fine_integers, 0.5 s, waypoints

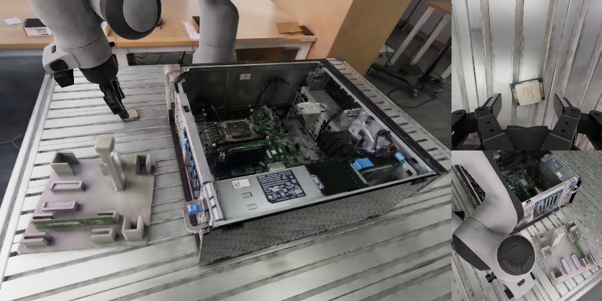R 256 -199 45, -21 11 -97, -83 -55 11, 68. Camera 713 127 466, -67 -4 -74, -19 97 12
25557,-19885,4473,-27369,14931,3746,6830

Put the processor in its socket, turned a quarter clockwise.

24653,-19090,1666,-29018,12080,-37,6799
